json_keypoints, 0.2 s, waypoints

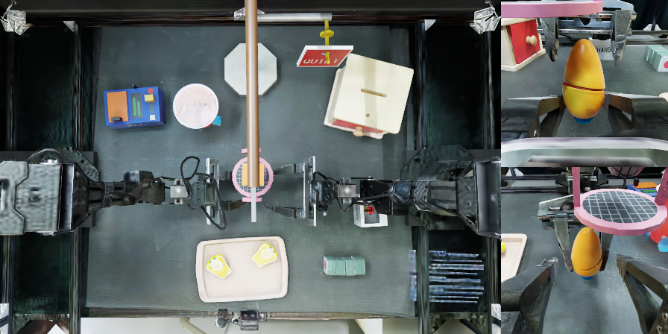R -4 -41 97, 0 98 -17, 100 0 1, 59. L -4 -5 58, 1 -98 -19, -100 -1 0, 33. Camera 19 -3 861, 4 0 -100, 0 -100 0
{"right": {"points": [-4.3, -159.1, 117.4, -44.0, -41.0, 96.0, 35.2, -40.8, 97.1]}, "left": {"points": [-4.3, 113.2, 80.2, -30.1, -4.8, 57.9, 22.9, -4.6, 58.0]}}

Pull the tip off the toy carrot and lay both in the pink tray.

{"right": {"points": [-5.8, -133.9, 109.0, -45.5, -15.7, 87.7, 34.4, -15.6, 88.8]}, "left": {"points": [-2.9, 113.8, 81.6, -13.1, -4.0, 58.7, 7.4, -4.0, 58.7]}}
